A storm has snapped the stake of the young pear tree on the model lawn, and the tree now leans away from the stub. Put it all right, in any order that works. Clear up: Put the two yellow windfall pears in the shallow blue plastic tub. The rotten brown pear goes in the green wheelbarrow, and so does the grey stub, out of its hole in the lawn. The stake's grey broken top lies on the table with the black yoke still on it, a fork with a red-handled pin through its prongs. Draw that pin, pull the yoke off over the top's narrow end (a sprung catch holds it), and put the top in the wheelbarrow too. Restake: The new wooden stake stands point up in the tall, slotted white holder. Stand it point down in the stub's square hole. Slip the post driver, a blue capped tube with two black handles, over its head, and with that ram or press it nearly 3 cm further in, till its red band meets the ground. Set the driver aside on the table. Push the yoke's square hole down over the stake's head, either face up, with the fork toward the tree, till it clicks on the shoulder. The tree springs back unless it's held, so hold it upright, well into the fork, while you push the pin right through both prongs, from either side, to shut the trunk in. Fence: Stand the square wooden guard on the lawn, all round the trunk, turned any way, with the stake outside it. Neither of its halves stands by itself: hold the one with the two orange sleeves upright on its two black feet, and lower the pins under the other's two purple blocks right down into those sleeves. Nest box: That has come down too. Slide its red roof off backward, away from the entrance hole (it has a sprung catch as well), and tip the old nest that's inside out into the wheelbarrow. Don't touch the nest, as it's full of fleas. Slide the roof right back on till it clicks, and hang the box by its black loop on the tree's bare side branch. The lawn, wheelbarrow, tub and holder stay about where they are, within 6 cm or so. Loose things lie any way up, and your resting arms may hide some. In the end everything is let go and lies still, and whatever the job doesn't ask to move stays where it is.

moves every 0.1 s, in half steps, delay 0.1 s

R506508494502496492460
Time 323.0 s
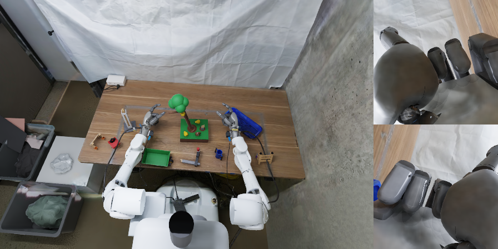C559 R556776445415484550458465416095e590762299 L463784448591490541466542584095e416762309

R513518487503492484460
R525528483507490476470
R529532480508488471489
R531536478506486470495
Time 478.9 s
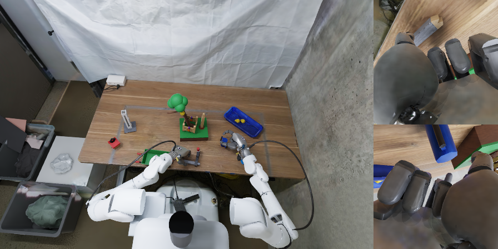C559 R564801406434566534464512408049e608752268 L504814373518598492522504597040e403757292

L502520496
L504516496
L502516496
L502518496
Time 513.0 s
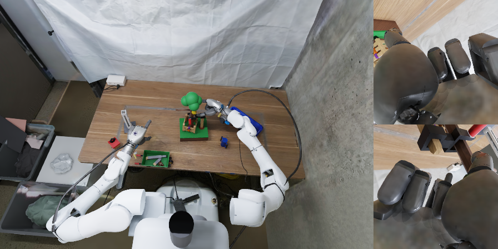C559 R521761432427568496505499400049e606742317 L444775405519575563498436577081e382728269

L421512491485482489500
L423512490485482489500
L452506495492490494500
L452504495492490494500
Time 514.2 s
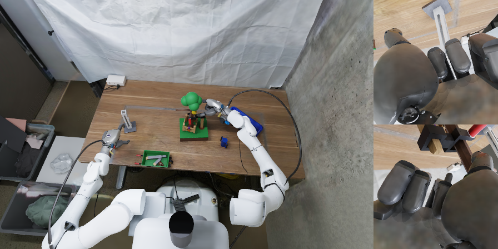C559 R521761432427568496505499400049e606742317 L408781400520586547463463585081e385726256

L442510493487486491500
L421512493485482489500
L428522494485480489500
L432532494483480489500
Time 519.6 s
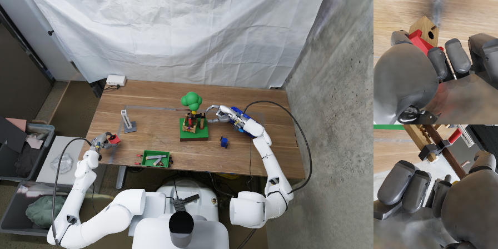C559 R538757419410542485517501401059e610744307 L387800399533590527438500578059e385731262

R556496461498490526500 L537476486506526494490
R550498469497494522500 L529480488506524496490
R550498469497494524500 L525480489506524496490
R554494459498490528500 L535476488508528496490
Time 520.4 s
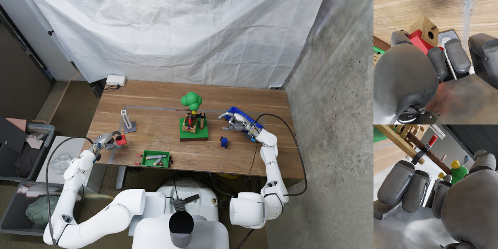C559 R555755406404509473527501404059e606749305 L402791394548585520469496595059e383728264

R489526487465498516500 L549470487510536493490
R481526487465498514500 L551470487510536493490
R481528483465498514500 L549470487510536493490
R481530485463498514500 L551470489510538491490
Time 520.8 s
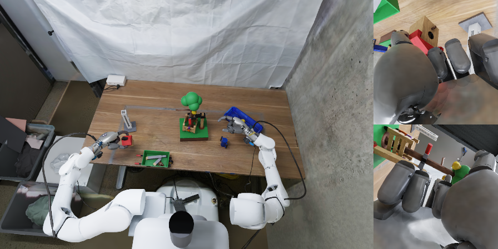C559 R554759404404491472529482406059e607750300 L413784390557581512495490599059e381727272

R481530485463496514500 L551472489508538494490
R481526485465496514500 L555474489510534497490
R481524487465498514500 L562472490512532499490
R487518489476498507500 L544482493508522500490
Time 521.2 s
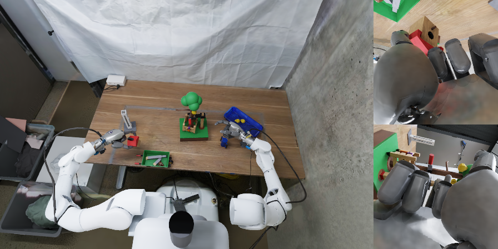C559 R550764402407474475533462413059e608750296 L424778387562579502519483597059e380726282

R489518489480498507500 L544482495508518506490
R490514493476498509500 L558482493511520509490
R487516491476498509500e510492493 L566474492512522507490
R487518491476498509500 L566472494514522507490e505512514
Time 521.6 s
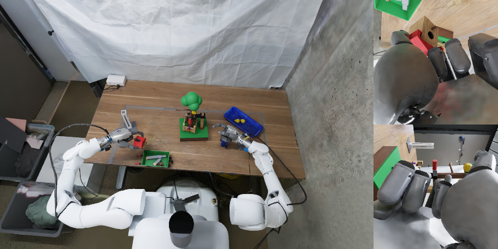C559 R548767401409464480537451421059e609750294 L434775386558581498534478591059e380726287

R487520491474498507500 L570476490515524509490e505514516
R487518491476498507500 L568472492514522505490
R487516491476498509500 L566470492514522507490
R487518491475498511500 L570474490513524509490
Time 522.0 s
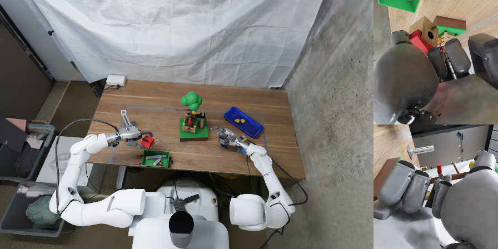C559 R546770400412456486541441430059e610749292 L447771384553585497549473583059e380727290

R487518489476498509500 L568474492512522507490
R485516489476496509500 L566478492513522509490
R485516489475496509500 L570476490515522509490
R485514491476496509500 L566474490514522507490e508512532
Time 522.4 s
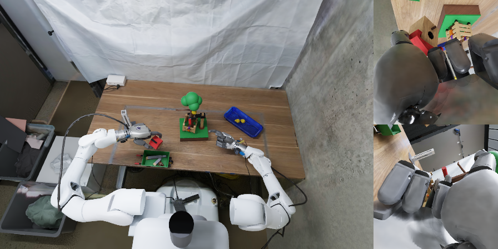C559 R543773399415447493547433442059e610749291 L459767382547588497562470572059e380726295

R481506487481494511500 L568476490512522507490e512516537
R473502482481490513500 L572474492515524509490
R471498484483490513500 L568472492514522507490
R469492482483488515500 L568474492514522507490
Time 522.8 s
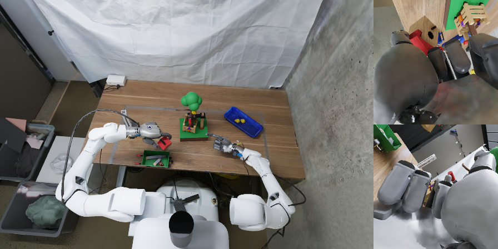C559 R539775396420440497554430455059e610750292 L472763379540591498575468559059e382728303

R467488478483486519500 L572476490515524509490
R467490480485488517500 L568474490512522507490
R467492482485488515500 L568472492512522507490
R465490480483486517500 L572474492515524509490
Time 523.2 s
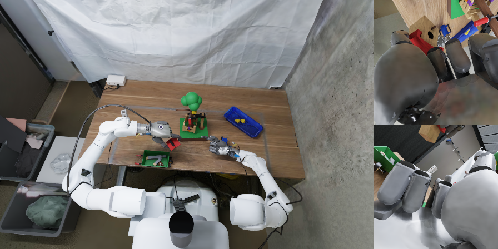C559 R533773392427431498566432468059e608751294 L485759377534594500584469544059e386729312

R467490482485486517500 L570472490514522507490
R463490478481486519500 L566474492512520507490
R456488474477482521500 L562478492512520507490
R450488469475480525500 L542482494508514504490
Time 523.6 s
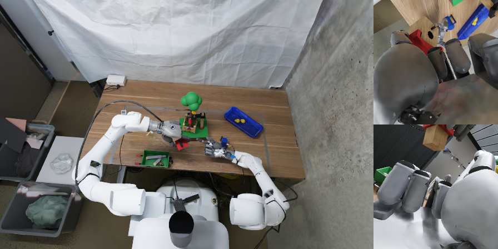C559 R526771387437423501576437484059e605753296 L497755376529596504591471529059e391731323

R450488471477480525500 L516490497504506502490
R450488471477482525500
R452488473477482523500
R469492482485488515500
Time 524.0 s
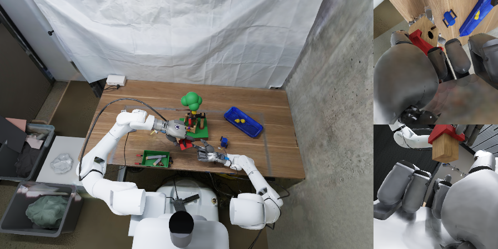C559 R516769381450413507587451504059e600756299 L500754375527596505593472524059e394731328

R475494485489490511500
R477492487487490513500
R475492485487490513500
R479494487491492511500
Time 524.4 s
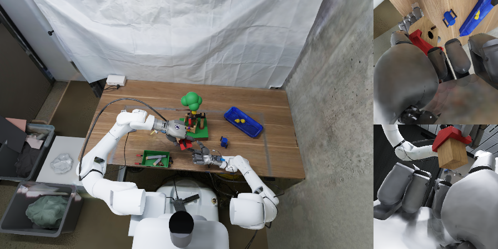C559 R511768378457410512590459516059e597757301 L500754375527596505593472524059e394731328

R488496493494496506500
R490496495494496506500
R490496493494496506500
R487496491494496506500
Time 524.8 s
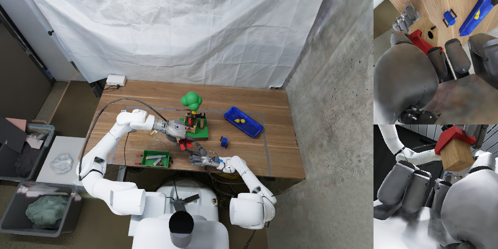C559 R508767376461409515591464521059e595758302 L501754375528596505593472524059e394731328

R488496493494496506500
R488498493492494506500
R494498494496496504500
hold
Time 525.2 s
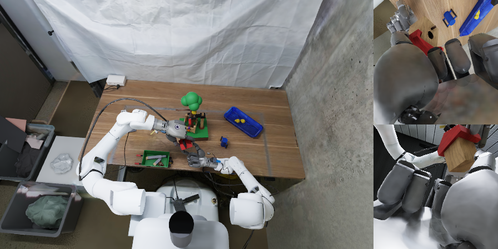C559 R506767375464408517592469525059e593759302 L501754375528596505593472524059e394731328

hold
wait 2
R496488504
R490478505
R488466507500500502500
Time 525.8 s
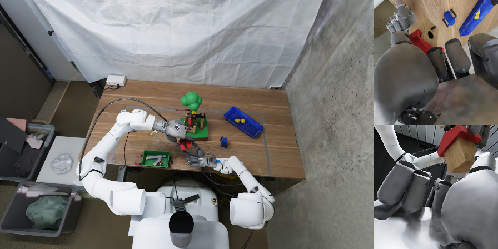C559 R505766375464408517592469525059e593759302 L501754375528596505593472524059e394731328

R488464507502500504500
R488466507
R488470505
R494480502
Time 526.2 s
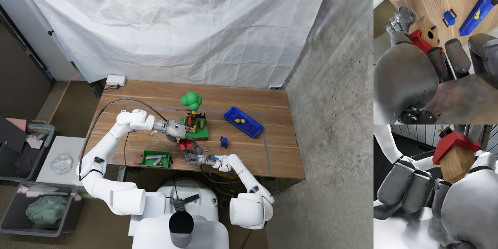C559 R503759376465408516592470525059e593759302 L501754375528596505593472524059e394731328

R498492500
R500500500500500500460
R500498500500500500460
R500498500500500500465
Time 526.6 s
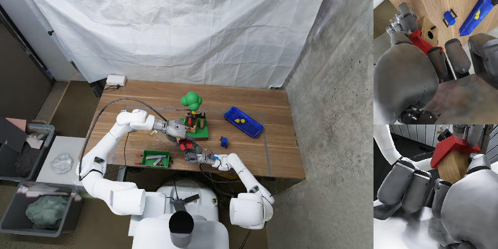C559 R502758377466408516592470525038e593759302 L501754375527596505593472524059e394731328

R500498500500500500465
R500500498500500502465
hold
hold
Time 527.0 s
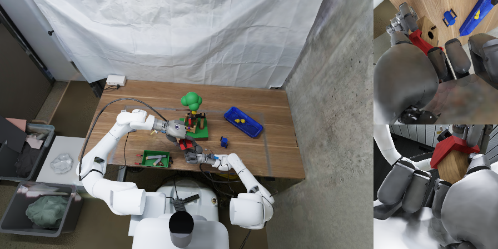C559 R502758377466407516592470525037e593759302 L501754375528596505593472524059e394731328

hold
hold
R498498504 L502502496
R496496508 L504504492
R493494514 L505506486
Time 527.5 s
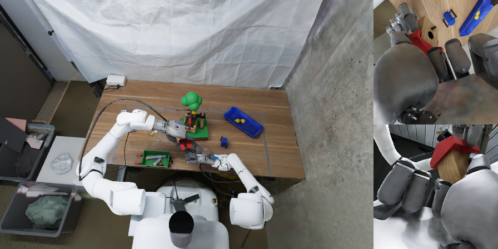C559 R502758377466407516592471525037e592760302 L501754375527596506593472524059e394731327

R493492516 L507506482
R493492516 L507506482
R493492514 L507504482
R495494510 L505502486
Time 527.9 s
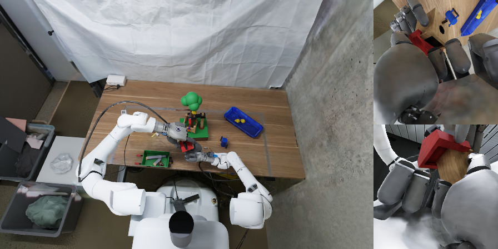C559 R501757380466407516592471525037e591759305 L502755372527596506593472524059e393732326

R495494510 L505502488
R495494512 L505504488
R495494510 L505502488
R495494510 L505502486
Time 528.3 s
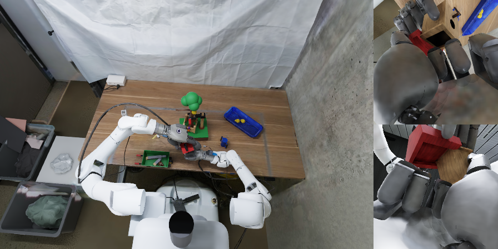C559 R500756382466407516592471525037e590759306 L503756370527596506593472524059e393733325

R497496512 L503504488
R498496508e507492510 L500504494
R500498504e508494506
hold
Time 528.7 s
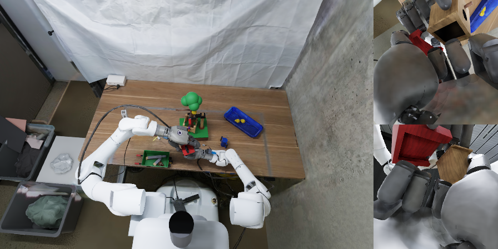C559 R499755383467407516593471525037e590759308 L504756368528596505593472524059e393734324

R504500502
R504500502
R504500502
hold
hold
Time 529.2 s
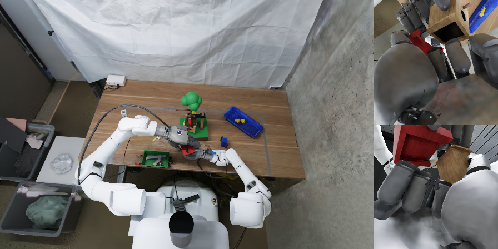C559 R499755383466407516592471525037e590758308 L503756369528596505593472524059e392733323

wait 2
R493500510500500496490 L490478503498496498490
R485502519502500492490 L480456505494494494490
R479514513505500482490 L459454512494490492490
R472526504509498475490 L441464519492488492490
R478526499507498478490 L441476519492488494490
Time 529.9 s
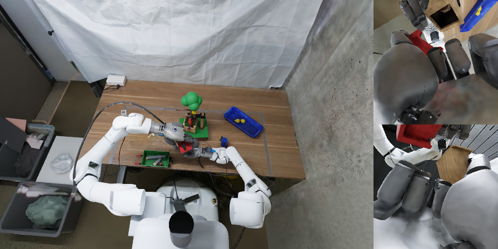C559 R496758385458411514589462524037e590757310 L498749369532595502590469529059e389729321

R474530498507498476490 L439490522492488494490
R466534494508498473490 L433500520489486491490
R472526496509498477490 L441506519490488493490
R464530494511496475490 L457526513490490495490
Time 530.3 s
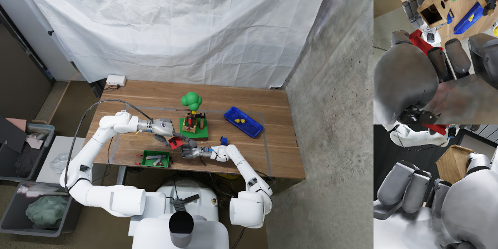C559 R490764385442419509580445523037e591756311 L486746373537593499586466539059e384724314

R452542493512496467490 L468540508492492494490
R464526494509496479490 L480532503494494498490
R459518492509496483490 L494510500e506518492
R448532493512496473490 Le506516498
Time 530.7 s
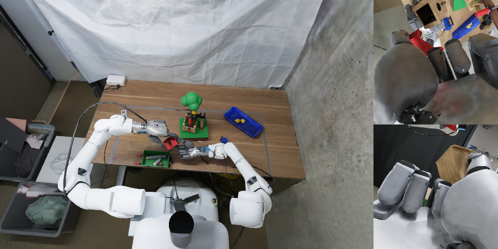C559 R483771384428430503569430521037e591756313 L480752375539592497583467544059e383725310

R455522491511496479490 L504496500
R453516491513494483490
R441530491515494477490
R449522491513494481490
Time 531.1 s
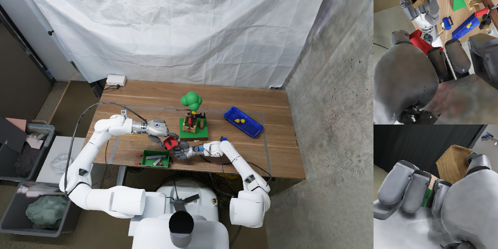C559 R474777383418443495555418516037e589756315 L480752375539592497583466544059e384726310

R445516491515492483490
R439528491517492477490
R443518491515494483490
R447516489519492483490
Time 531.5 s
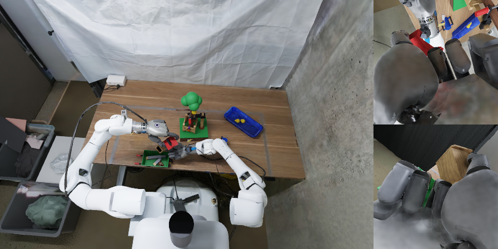C559 R464783381411457486542410509037e584756319 L481751375539592497583466544059e384727310

R445526491523492477490
R460518494527490474490
R478506495529488476490
R492512500531488476490
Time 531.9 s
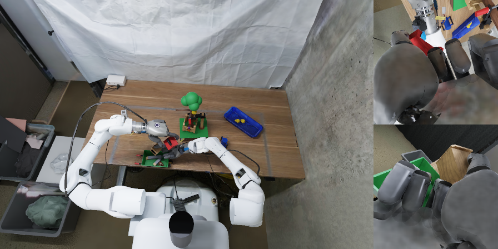C559 R456788380406475476526404496037e580754323 L481751375539592497583466544059e384727310

R492518498531488476490
R494526496531490478490
R494526496533490480490
R494526494533490480490
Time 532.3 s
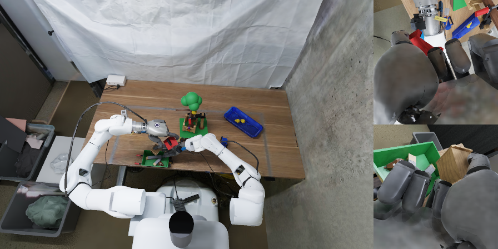C559 R456792381406497466512404475037e579752327 L481751375539592497583466544059e384727310

R494524492533488482490
R492518492533488484490
R494518492533490484490
R493512490535490486490
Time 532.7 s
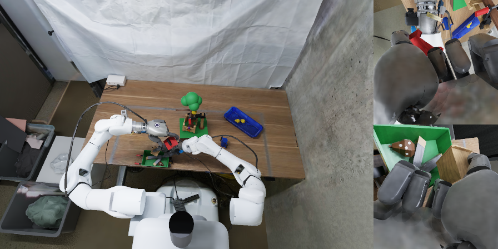C559 R455797381409518462502411454037e580750328 L481751375539592497583466544059e384727310

R493510488535490486490
R493508486535490488490
R493504486537488490490
R495506486537488490490
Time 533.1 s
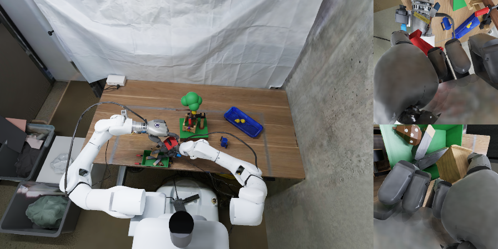C559 R454799380414536463498426433037e581750328 L481751375539592497583466544059e384727310

R495506486536490492490
R495506484536492494490
R495506482538490494490
R497508480534490494490
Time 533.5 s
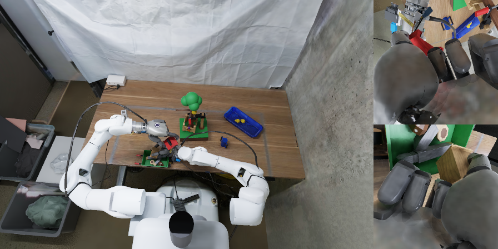C559 R453799379419550470499447415037e584750327 L481751375539592497583466544059e384727310

R497508482528492496490
R499506488514496499490
R500504492
hold
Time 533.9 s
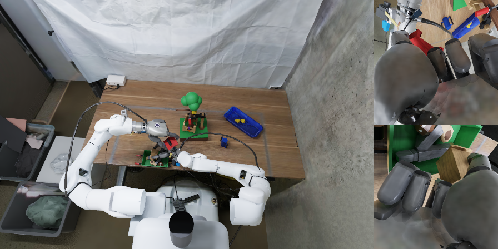C559 R453800376421556475502461408037e586750326 L481751375539592497583466544059e384727310

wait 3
R500486500
R500472500
R504458504496500502490
R508450508492500506490
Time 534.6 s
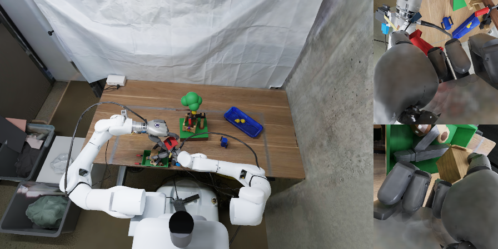C559 R452797375421555474503460408037e586749326 L481751375539592497583466544059e384727310

R519458511485500515490
R527468514477500519490
R535478516471500522490
R537478518471500522490
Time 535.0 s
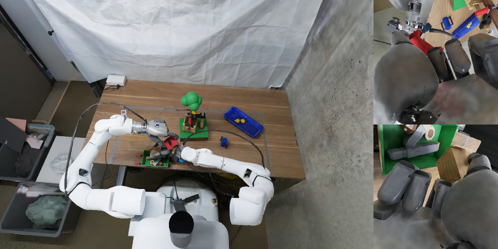C559 R455789376416542466509449415037e591747326 L481751375539592497583466544059e384727310

R537478518471500522490
R537480518471500522490
R535480516469500522490
R535480516469500522490
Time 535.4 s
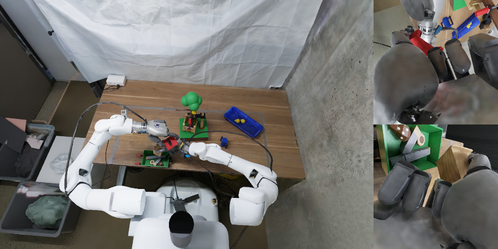C559 R461784377412520457520434428037e597746323 L481751375539592497583466544059e384727310

R533480516471500524490
R535480516471500524490
R535482514469500522490
R533480516471500522490
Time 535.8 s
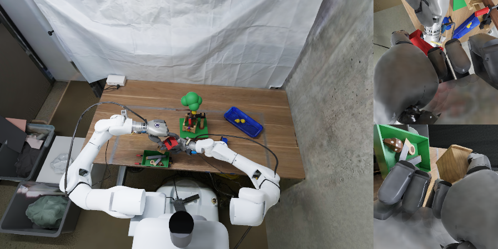C559 R467779378411495454533425443037e599745320 L481751375539592497583466544059e384727310

R533480516471500522490
R533480514469500522490
R533480512469500522490
R531480512471498524490
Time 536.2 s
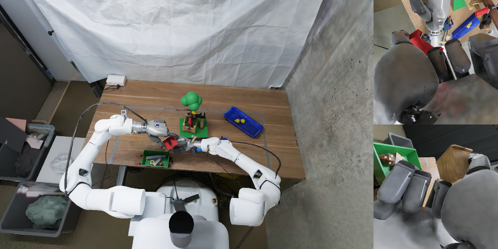C559 R473774380415471457547421460037e600746319 L481751375539592497583466544059e384727310

R531482512469498524490 L526492499
R529480512469500522490 L554486497
R525482509473500520490 L572478492502504500490
R520484507479498517490 L574478492
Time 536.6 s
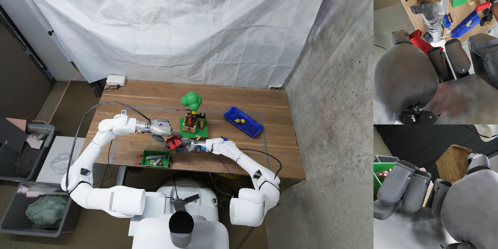C559 R479770382421450464560423477037e599747319 L487750375539592497583466545059e385728312

R518486507479498515490 L574476494504504502490
R510490505488500509490 L546486495
R510490505489500511490 L546484493
R514486505483498515490 L558484497
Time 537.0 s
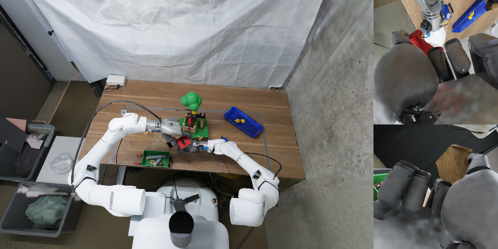C559 R482768383427439469566426487037e598747319 L499746374538592497584466543059e389731318

R518486507479498515490 L574478492
R518484507479498515490 L576482490504506502490
R520482507479500517490 L577488488504508504490
R518484505479500515490 L575488488504508504490
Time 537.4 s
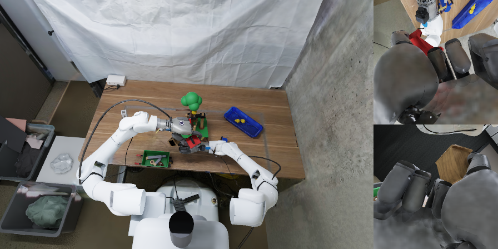C559 R486764383434428477574433497037e597748319 L512743373537593498585467542059e395735326

R518486505479498515490 L573500484506510508490
R518484505481498517490 L571510480511512509490
R518484507481498517490 L573512476511514509490
R520480507475498519490 L547520477509514510490
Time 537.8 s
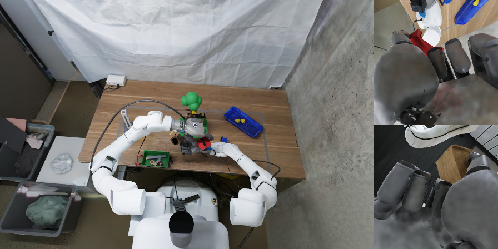C559 R490761384443419487581442507037e596749318 L526744371532595501589470534059e404737335

R525478509471498522490 L523528483509514510490
R524480507473498520490 L478532493504508508490
R522484505477498517490 L446528497
R518484505479498517490 L430528506502500502490
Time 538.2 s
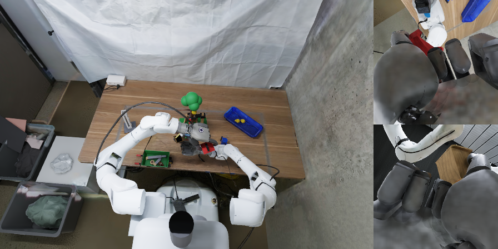C559 R494757385455411502588456518037e595750318 L528748367528596503593473526059e408737338

R516488501483500515490 L430528504
R516490499487500511490 L436526504502502502490
R514492497488498509490 L444524505
R514494499490500509490 L454518505
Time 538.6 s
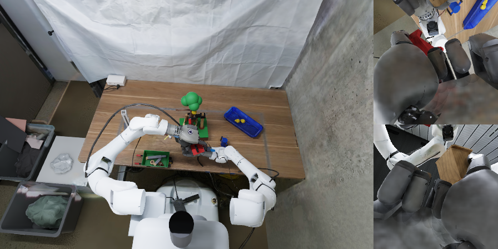C559 R497755386463408512591466523037e595751316 L515753368527596504593473524059e399735331

R510496499494500506490 L470512502
R506502496 L476510501
R506502496 L478510501
R506502494498500500490 L476510503
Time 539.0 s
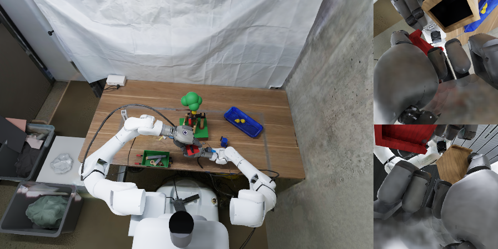C559 R498754385465407515592470524037e595752315 L509755368527596504593473524059e395734327

R506502494 L480508503
R506500496 L482508501
R504500498498500502490 L484508501
R504500498 L482508501
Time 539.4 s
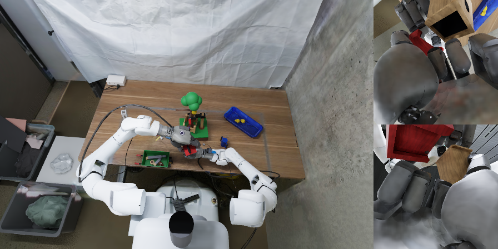C559 R499755384465408515592470525037e596752314 L506756368527596504593473524059e394733325

R504500496 L484508503500500502490
R504500498 L490506503
L494502500
L496502500
